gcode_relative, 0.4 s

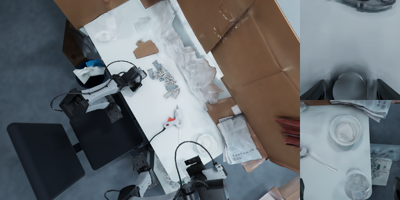R 272 -280 304, 48 -2 -88, -1 -100 1, 98. L 229 272 22, 41 7 -91, 17 -98 1, 57. Camera 164 -9 1060, 8 13 -99, 87 -49 0

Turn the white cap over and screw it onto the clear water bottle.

T2 G91 G1 X0.3 Y-0.7 Z1.1 A0.0 B0.0 C-0.1 S19.7
